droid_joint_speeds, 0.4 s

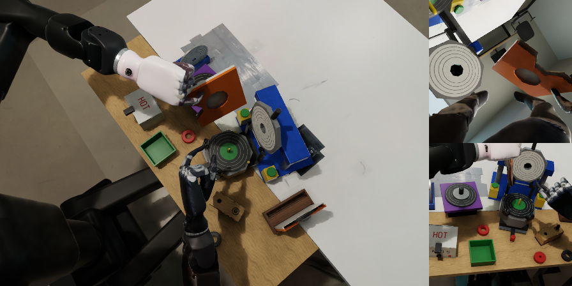R joints -52 -46 66 -14 -90 26 -15, 466 -36 261, 81 55 -19, -37 74 57, 28, tips -19 83 181, -20 130 191, -27 87 128, -44 92 126, -64 97 121. L joints -85 56 -68 -11 51 -8 -5, 514 76 333, 79 -15 -60, 1 -96 26, 12, tips -2 108 162, -4 146 167, 13 111 115, 30 104 112, 46 110 111. Camera 399 -187 917, 13 24 -96, 85 -52 -1

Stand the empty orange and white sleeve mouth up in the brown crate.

[0.15, 0.14, -0.24, 0.17, -0.74, 0.00, -0.10, 0.73, 0.000, 0.000, 0.000, 0.000, 0.000, 0.000, 0.000, 0.000, 0.000, 0.000, 0.000, 0.000, 0.000, 0.000, 0.000, -0.27, -0.15, -0.07, 0.18, -0.68, 0.14, -0.53, 1.00, 0.000, 0.000, 0.000, 0.000, 0.000, 0.000, 0.000, 0.000, 0.000, 0.000, 0.000, 0.000, 0.000, 0.000, 0.000]
